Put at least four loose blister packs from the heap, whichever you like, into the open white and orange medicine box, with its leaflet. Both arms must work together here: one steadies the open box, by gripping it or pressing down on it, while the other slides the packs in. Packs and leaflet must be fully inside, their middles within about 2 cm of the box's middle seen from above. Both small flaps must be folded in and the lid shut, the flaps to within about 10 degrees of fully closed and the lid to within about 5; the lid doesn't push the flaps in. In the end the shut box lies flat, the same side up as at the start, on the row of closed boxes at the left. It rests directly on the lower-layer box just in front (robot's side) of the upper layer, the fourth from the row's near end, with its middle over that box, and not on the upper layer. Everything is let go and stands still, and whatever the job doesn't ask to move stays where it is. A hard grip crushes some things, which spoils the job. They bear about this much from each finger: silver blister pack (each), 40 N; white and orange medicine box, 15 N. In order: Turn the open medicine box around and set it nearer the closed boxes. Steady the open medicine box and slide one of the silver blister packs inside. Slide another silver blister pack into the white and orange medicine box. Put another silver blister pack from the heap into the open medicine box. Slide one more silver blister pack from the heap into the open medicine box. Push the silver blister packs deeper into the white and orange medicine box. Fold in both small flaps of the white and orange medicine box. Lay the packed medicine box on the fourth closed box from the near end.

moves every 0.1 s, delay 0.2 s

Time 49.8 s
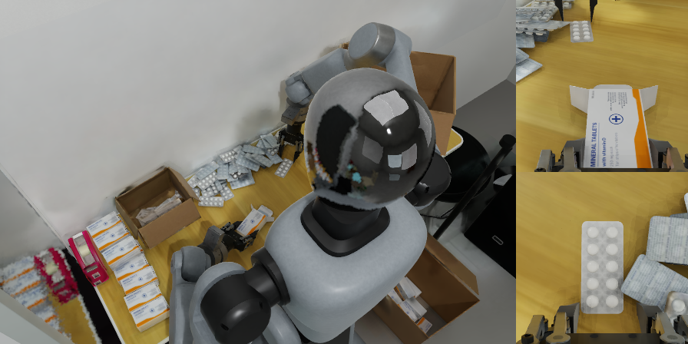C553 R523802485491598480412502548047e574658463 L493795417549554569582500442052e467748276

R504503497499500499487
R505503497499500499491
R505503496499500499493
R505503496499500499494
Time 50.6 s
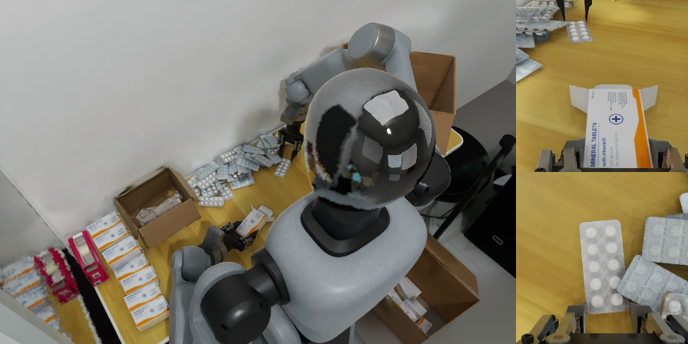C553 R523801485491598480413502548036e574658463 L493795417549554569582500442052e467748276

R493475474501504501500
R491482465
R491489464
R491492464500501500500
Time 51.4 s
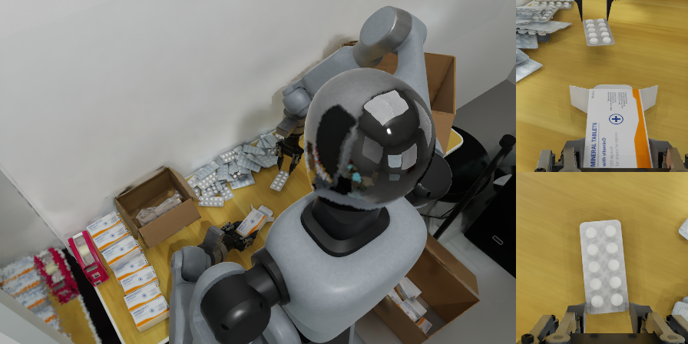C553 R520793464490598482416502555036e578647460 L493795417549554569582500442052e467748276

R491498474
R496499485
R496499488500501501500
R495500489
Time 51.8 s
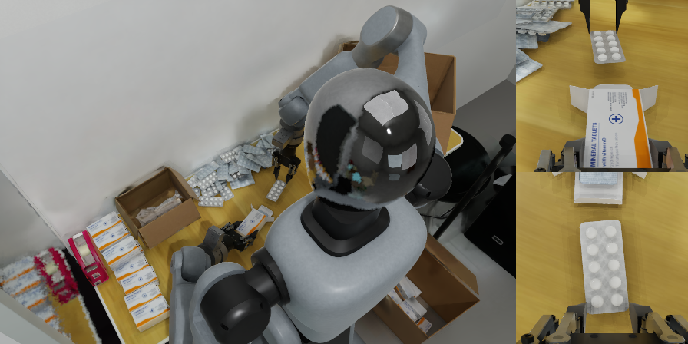C553 R517793454491598483417502556036e578647460 L493795417549554569582500442052e467748276

R496500487500501500500
R497500490
R496499491
R497499493500501501500
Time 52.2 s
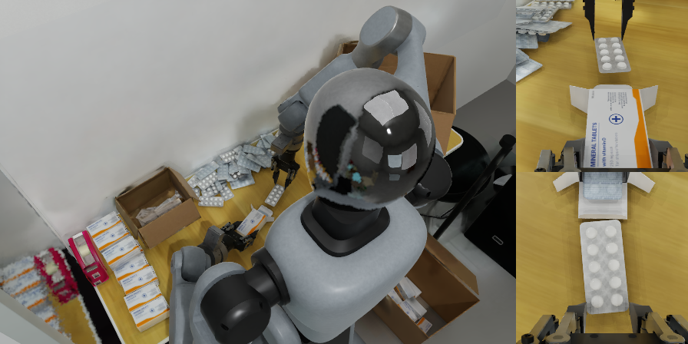C553 R516793450490598484418501557036e578647460 L493795417549554569582500442052e467748276

R497499494
R497500493
R497499494
R498499496
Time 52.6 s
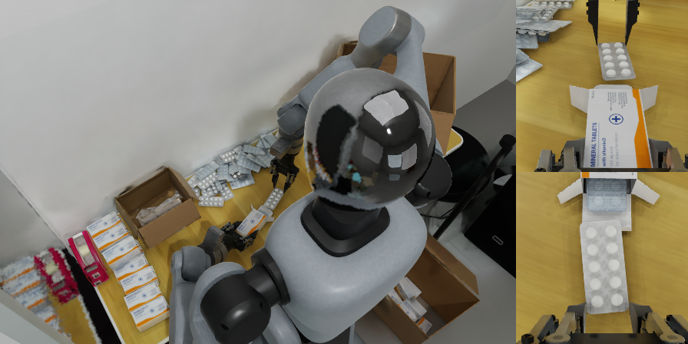C553 R515794447489598484418501558036e577647460 L493795417549554569582500442052e467748276

R498498499
R498498500
R498498500
R498498500
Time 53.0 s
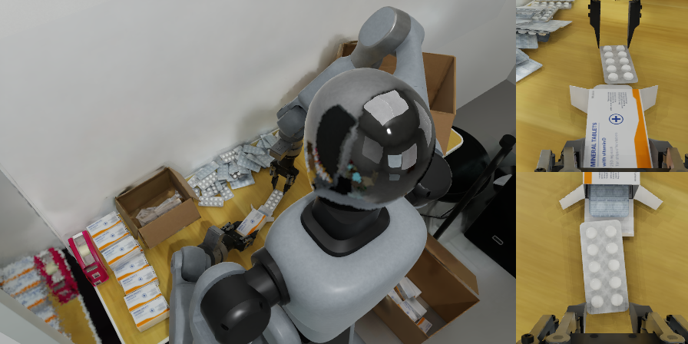C553 R515794446489598484418501558036e577647460 L493795417549554569582500442052e467748276

R498498500
R499499501
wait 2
R496500496500506500500
R493500492500511500500
R490501483500506500500
R488501479
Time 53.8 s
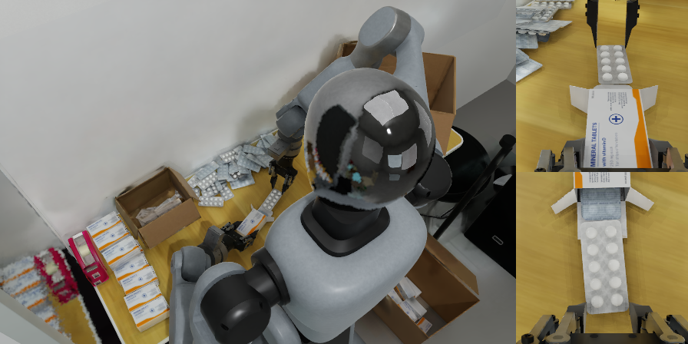C553 R513793446488598485422500563036e577648460 L493795417549554569582500442052e467748276

R485501475
R485501476
R491501484
R492501486
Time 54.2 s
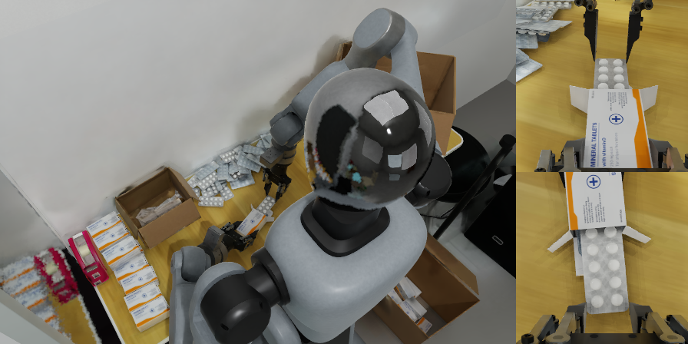C553 R508793438488598486425500566036e574649461 L493795417549554569582500442052e467748276

R492502486
R491502484
R495501490
R496502493
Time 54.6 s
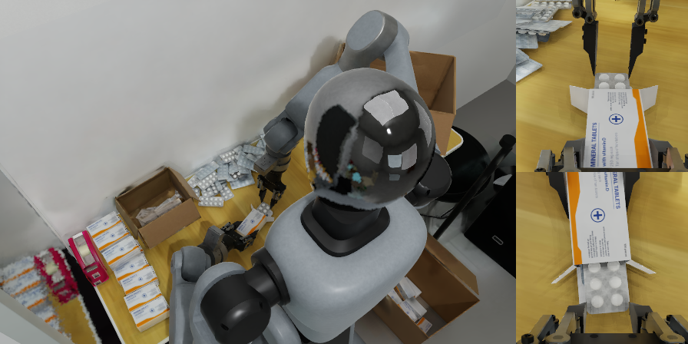C553 R504794432488598485424500565036e570650461 L493795417549554569582500442052e467748276

R497504493
R497504493e487497498
R497503494e486495497
R498503496
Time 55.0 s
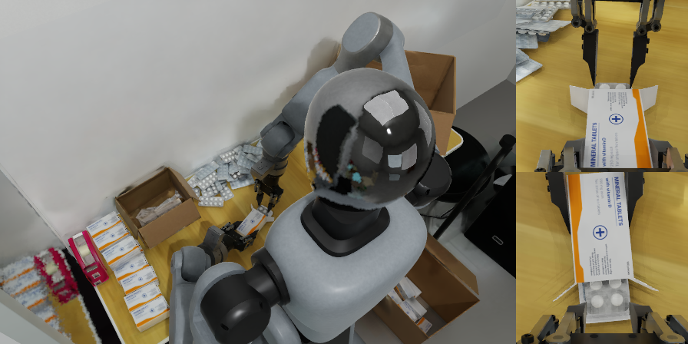C553 R502794429488598485424500565036e567651461 L493795417549554569582500442052e467748276

R498503496
R498504495
R499503497
Re495497498
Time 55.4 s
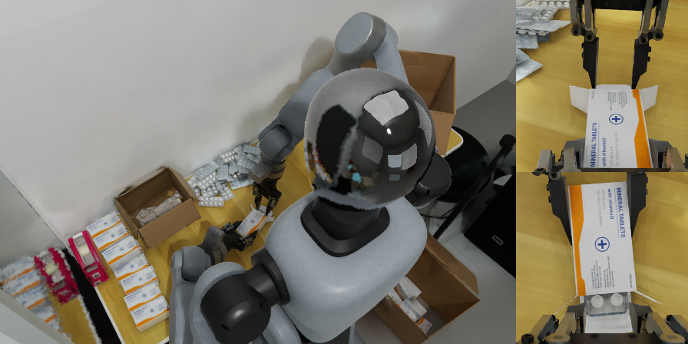C553 R500795427488598485424500565036e563651460 L493795417549554569582500442052e467748276

Re496496498
hold
hold
hold
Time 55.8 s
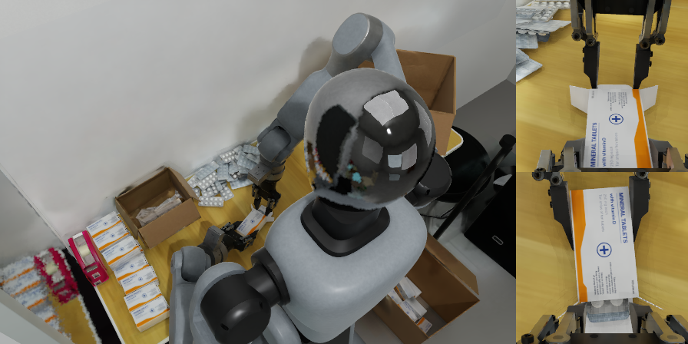C553 R500796426488598485424501565036e562650459 L493795417549554569582500442052e467748276

R500500501500501500514
R500500501500501500511
R500500500500500500508
hold
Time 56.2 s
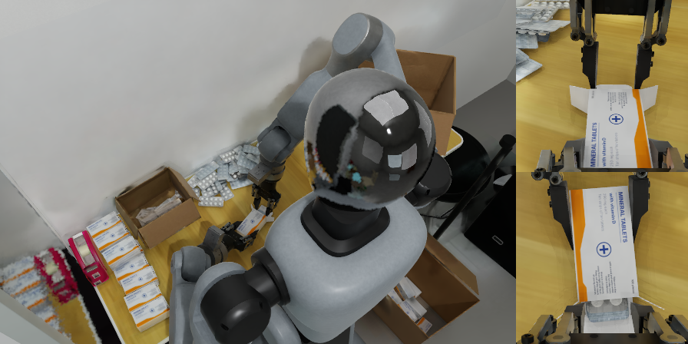C553 R500796427488598485424500565041e562650459 L493795417549554569582500442052e467748276

hold
hold
R503491503500501500500
R504483506499502500500
R504482514499507500500
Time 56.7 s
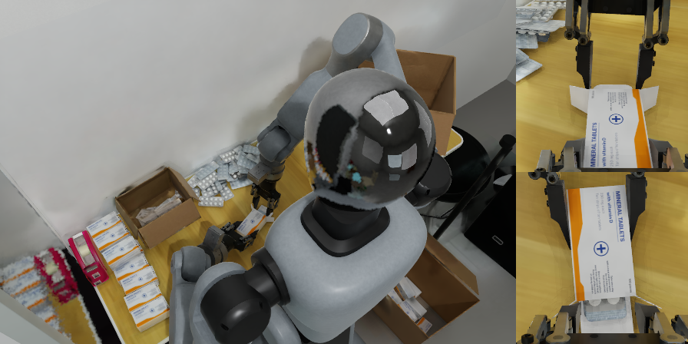C553 R500795427488598485425500566046e563650459 L493795417549554569582500442052e467748276

R503485519498512501500
R504492523497516501500
R504498525497518500500e516498501
R504501527498518500500e513499500
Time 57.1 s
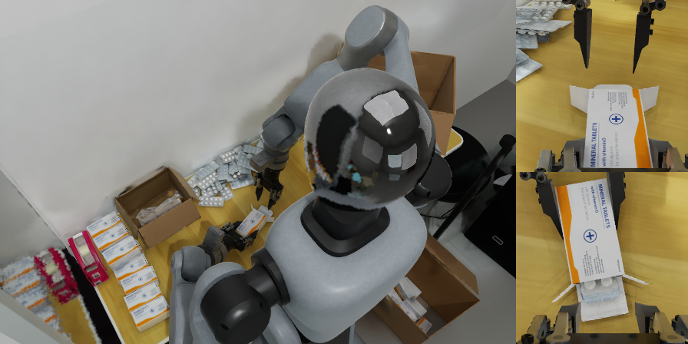C553 R502789432486598483433503574046e570646459 L493795417549554569582500442052e467748276

R503500528498518500500
R504500528497519500500
R503500528498519501500
R503501527498518501500e512501500
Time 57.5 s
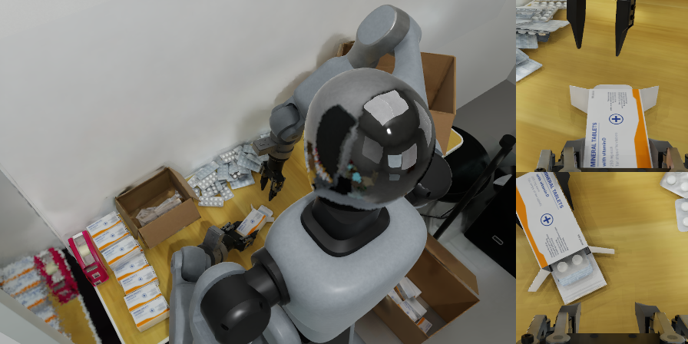C553 R504789441482597483455508589046e576647460 L493795417549554569582500442052e467748276

R503500526497518500500e508499499
R505500529498518500500
R504500529498519500500
R505500528497519500500
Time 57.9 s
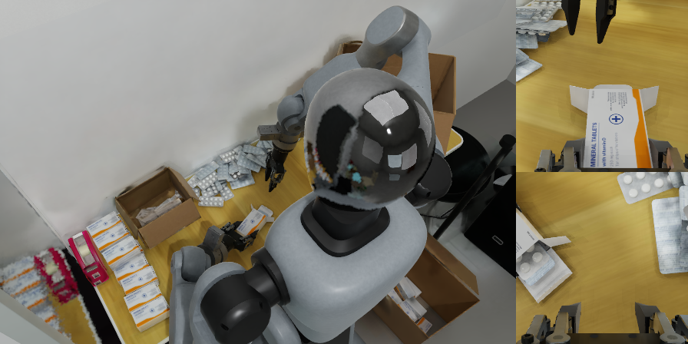C553 R505789451477596483480512597046e582648460 L493795417549554569582500442052e467748276

R503500527497518500500e504499499
R503500527497518500500e501496499
R505500528498518500500
R505500528498518500500
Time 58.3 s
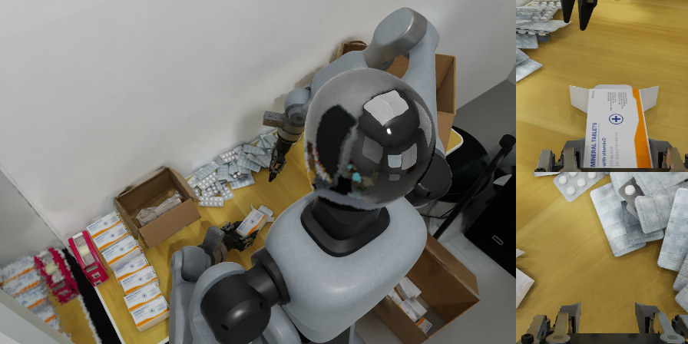C553 R507789461473595484508518598046e587649460 L493795417549554569582500442052e467748276

R506501528498518500500e503499499
R504500527498518500500e499498499
R505500526498516499500
R503500518499510500500
